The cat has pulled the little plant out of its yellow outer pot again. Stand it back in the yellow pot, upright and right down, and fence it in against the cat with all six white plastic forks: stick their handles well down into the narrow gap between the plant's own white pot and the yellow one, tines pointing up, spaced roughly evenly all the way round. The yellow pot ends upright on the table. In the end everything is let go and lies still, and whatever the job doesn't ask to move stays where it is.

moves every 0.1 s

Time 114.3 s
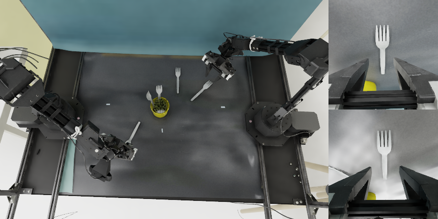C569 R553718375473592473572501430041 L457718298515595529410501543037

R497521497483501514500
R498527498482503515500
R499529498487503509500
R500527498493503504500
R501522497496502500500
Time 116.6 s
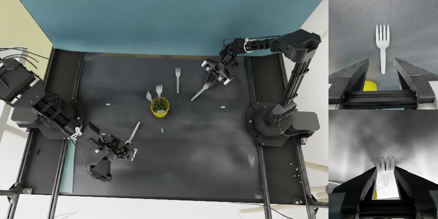C569 R552732374459581458570499429024 L457718298515594530410500543037

R500500500500500500476
R500500500500500500476
R500500501500500501476
R500499500
R500497500
R500492499
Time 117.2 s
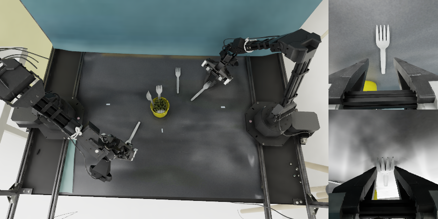C569 R552732374459581458570499429024 L457718298515594530410500543037

R500485499
R487471501509499505490
R474459504517498509490
R460454493528493516490
R451452481535489521490
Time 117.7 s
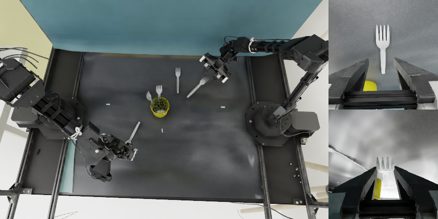C569 R544719373450583474572523434024 L457718298515594530410500543037

R451453474539485523490
R454453473541483523490
R460454472543480520490
R465453472545479519490
R475457473547478515490
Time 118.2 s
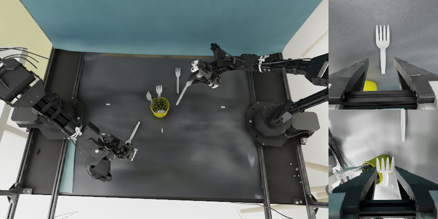C569 R526700362429570507570571493024 L457718298515594530410500543037

R483460474548478511490
R487464476549479506490
R489468476551480503490
R484467473552480501490
R479465470553480500490
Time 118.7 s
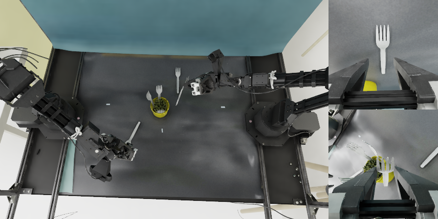C569 R519687351420552530556548568024 L457718298515594530410500543037

R474468464546484501490
R469469460541486502490
R471485463531489502490
R477501469521491502490
R485507482511494502490
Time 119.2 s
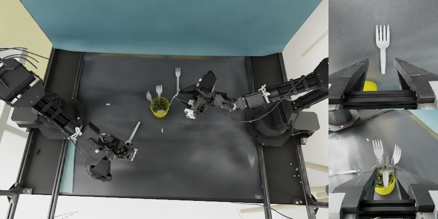C569 R510682337414536537542507591024 L457718298515594530410500543037

R491506491505497501490
R496503495
R497501496
R497500496
R497499495
R497499496
R497498496
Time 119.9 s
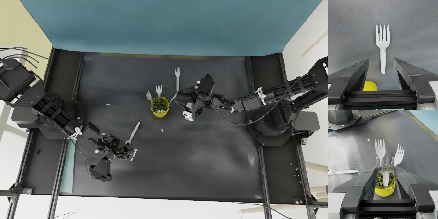C569 R509684337414535537541504591024 L457718298515594530410500543037

R497498497
R498498497
R498498499
R499498500
R499498500
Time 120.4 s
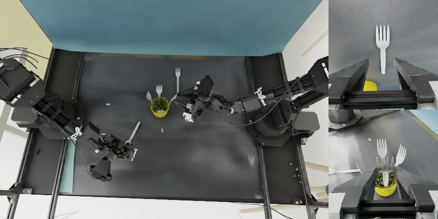C569 R509684336414535536540504591024 L457718298515594530410500543037

R499498501
R499498500
R499498500
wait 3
R500499499 L500504502506500497508
R499499498500499501490 L501509504513500494508
R498499498 L500516506518501493500
R498500498500498501490 L500520507519501493500
R498503498 L500522508515502495500
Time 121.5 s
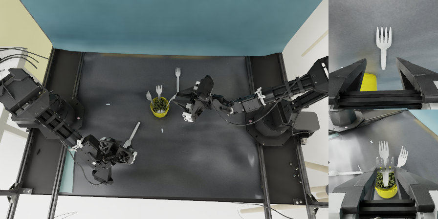C569 R508683335413534535539505592024 L458723299523585546410501543044

R499506499500499499490 L501522507512502496500
R500508500 L499519506507501498500
R500508501 L498518505504501500500
R500508501500500498490 L498514503
R500508501 L498511503
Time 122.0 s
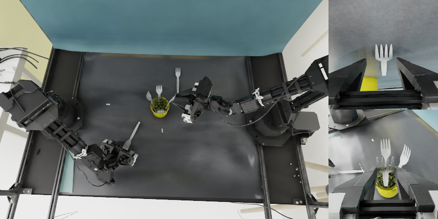C569 R507685335413534534538505592024 L459730300526581553410500544044

R500509501 L498508503
R500508501500501498490 L498506504
R501507502 L498504503
R500507501 L497502503
R500507501501500498490 L498502504
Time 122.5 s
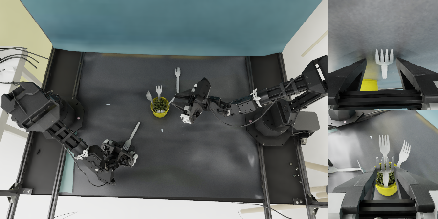C569 R507688335414536535539505592024 L459732300526581552410500544044

R500507500 L498502504
R499509501 L498502504
R498512501 L498501503
R497518501501501498490 L498501502
R496524502 L498501502
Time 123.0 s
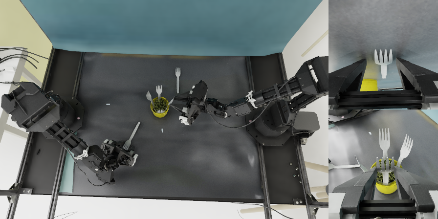C569 R506693335415538536540504592024 L458732300526581553410500545044

R496524501 L498501501
R496521501501500499490
R498516501
R499511502
R500507502
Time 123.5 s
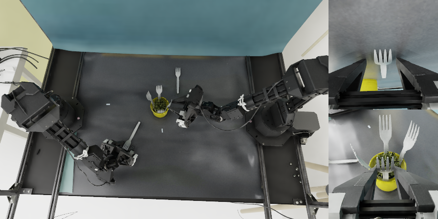C569 R504700335415539536539503592024 L458732300526580553410500545044

R501503501
R502501502
R502500502
R501501502
R502501502
R502501502
R502501501
R502501501
R501500501
R501501502
R501501501
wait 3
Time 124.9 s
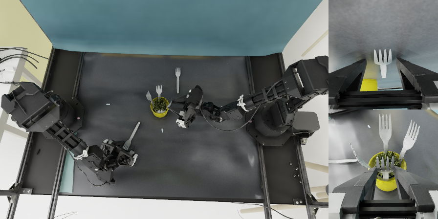C569 R504700335415538536540502592024 L458732300526580553410500545044

R501500501500501499514 L500500501500500500460
R501500501500501499514 L500500500499499500460
R500500500500500499512 L500500500499500500469
L500501499499500500476
L501500499499500500476
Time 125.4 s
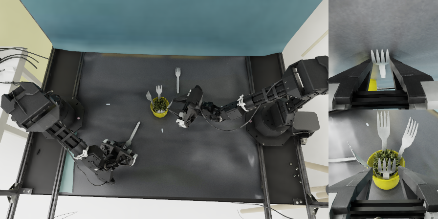C569 R505701335416540536540502591037 L458732300526580553410500544024

R499498499 L501500499499500500476
R499498499
R504496497 L501499499
R509493496 L501498499
R517491491498499501500 L501492499
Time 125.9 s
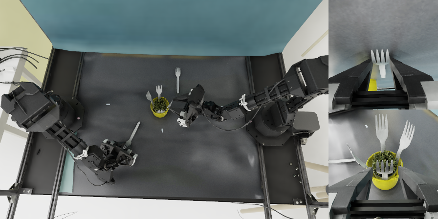C569 R506699336416539537541502591037 L458732300526580553410500544024

R523491485496498501500 L501486499
R523484484491497503500 L505474497489497499490
R520479487486497505500 L510464494479494497490
R513471495479498508500 L517456496467488491490
R507466501475500510500 L520454498460484487490
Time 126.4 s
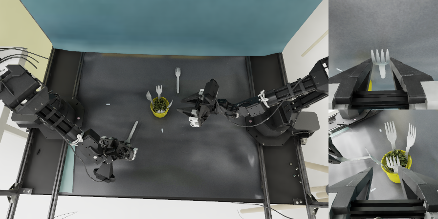C569 R513688331411536526537526589037 L459722299523592533406511533024

R492467516473504508500 L522453499457480483490
R480469524472507505500 L523453500457477481490
R468476533472509501500 L522455501458473480490
R461482536473510498500 L521456504459470480490
R460495539474509494500 L521460506461467481490
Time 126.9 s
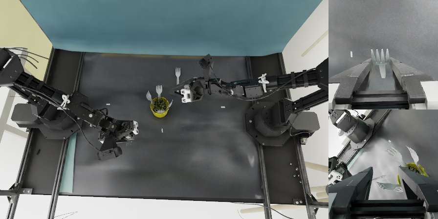C569 R504677343412542521545563564037 L465706301542590486411538476024

R461501540474509492500 L520462508462465483490
R468509543475509488500 L518467510463464484490
R474515544478508485500 L518469512464463485490
R486522545482507481500 L515474516467463486490
R494528544483506479500 L512479519470463487490
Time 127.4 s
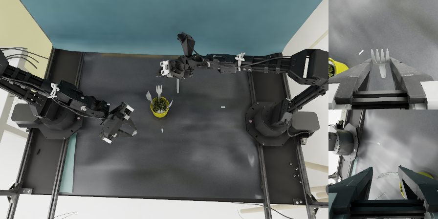C569 R494683361425565513565570530037 L470696305569568474448522417024

R507533541486506476500 L508485524476463488490
R516536538488506474500 L503490527480463489490
R524537533491506473500 L500493531487464491490
R516523521495504483500 L499494524494474495490
R518524519495504482500 L496497528495472497490
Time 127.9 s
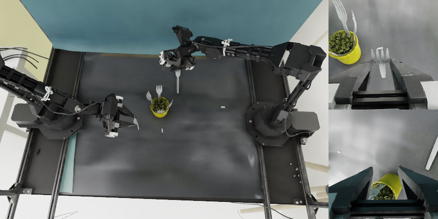C569 R502697375453588506588547513037 L470695317583555500498503400024

R521528522495505479500 L503487534497467495490
R527535528495507475500 L509477540500462493490
R526533529496508476500 L521463535501464489490
R523531528497508478500 L531452529501467485490
R518526523498507482500 L532463519501476485490
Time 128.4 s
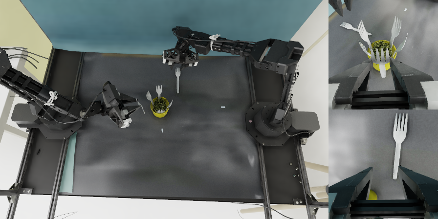C569 R513711385485599502599515501037 L475686333578546543549498413024

R514523520498506484500 L529479511502483487490
R508517515499505489500 L519492503502492492490
R505515513499504492500 L513495499503498495490
R502508508499502495500 L509493497502501497490
R500503505 L508491497502502497490
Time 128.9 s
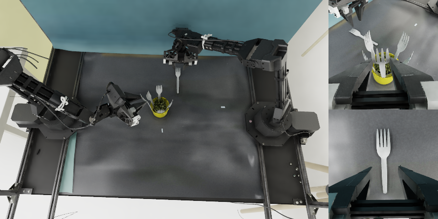C569 R517718390500600499600500496037 L479686335575540552559495419024

R499499503 L508490496502502497490
R499498502 L507491497502502497490
R499498502 L507491497501501498490
R499498502 L506491498
L506491498
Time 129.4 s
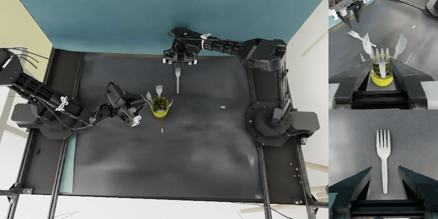C569 R516718390500600499600500495037 L480685335576539552558494419024

L504494498
L502497499
L501497500
L501499499
hold
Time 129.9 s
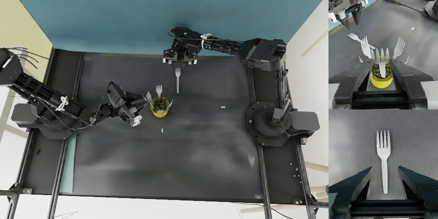C569 R516718390500600499600500495037 L481683334577538552558494419024

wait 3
R499506502501500501508 L500500500
R499512503500500500508 L499499501501500500490
R500519503 L500500501
R501523503 L500502500
R501523503 L500504501501500501490
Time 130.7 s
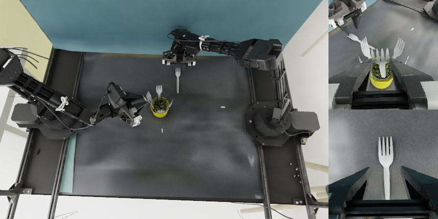C569 R515723392500600500600500494044 L481683334577538552557495418024

R501524501 L500507500
R503522499 L500507501
R504520498 L500507501500499501490
R504516497 L500507501
R504513497 L500507501500499502490
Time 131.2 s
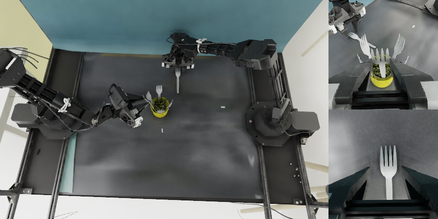C569 R515730393499600500600501494044 L481686334576538552558497418024

R504510497 L500507500
R505508497 L500507501
R505506497 L500506501
R504505497 L500506501
R504505497 L500507501500499501490
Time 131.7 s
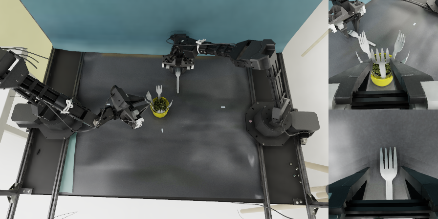C569 R515731393499600500600501494044 L482688334576539552558497418024

R504505497 L500507501
R503503498 L500510501
R502502499 L501511501500499501490
R501501499 L503518501502499502490
L503524502502498502490
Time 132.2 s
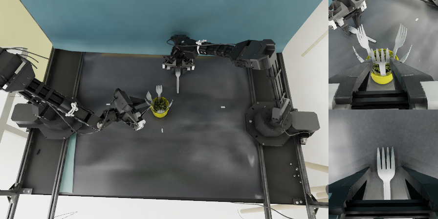C569 R516732392500600500600500495044 L483694334574540554559500419024

R501501499 L503524502
R500500500 L503520501502499501490
L501515501
L500511502
L500506502
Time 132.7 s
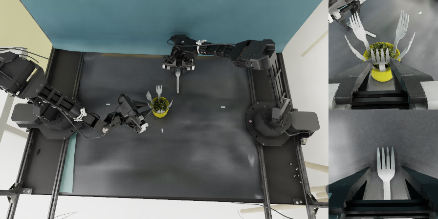C569 R516732392500600500600500495044 L484701334573540555559503419024

L500502501
L499501502
L498500502
L498500502
L499500502
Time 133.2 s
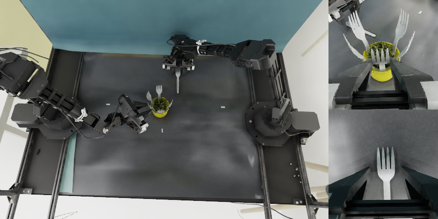C569 R516732392500600500600500495044 L484701334573540555559502419024

L498501503
L499500502
hold
hold
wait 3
R501500500500500500460 L499501501500499500514
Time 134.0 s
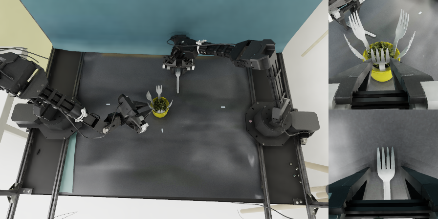C569 R516732392500600500600500495038 L484701334573540555559502420024

R500500500500500500460 L499501501500500500514
R500500500500500500469 L499500501500500500512
R499501499500500500477
R499500499501500500477
R499501499500500500477
hold
R500499499 L496497496
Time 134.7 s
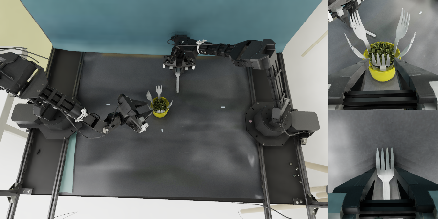C569 R516732392500600500600500494023 L484702334573540555560502420037

R499497499 L492494493
R500491500 L484489487501500500500
R500486499 L478485480502500500500
R496472492503489499490 L475481478
R493460486505478498490 L474480478
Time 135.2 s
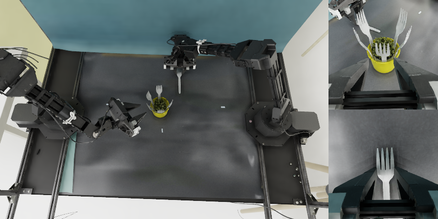C569 R518730391504600499600496501023 L476696329572539557561503421037

R487462479505462499490 L477478482
R483471476503452499490 L480478483
R481481482501449502490 L485481487499501501500
R482485490499451505490 L489483488
R482492495498459507490 L495489492
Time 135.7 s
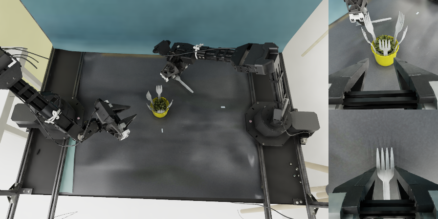C569 R513726382505600502573495569023 L468688324572540557561503421037

R484501497498465506490 L499494494
R488510498499479504490 L502496495
R493517498500492502490 L503496494
R496514499 L503497495
R498510497 L503496494
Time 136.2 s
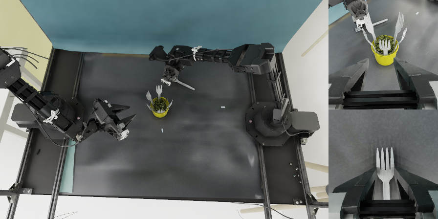C569 R510731382501600501555499584023 L468687324572540556561503421037

R499505497 L502497495
R499502497 L501499497
R498500497
R498499497
R498499497
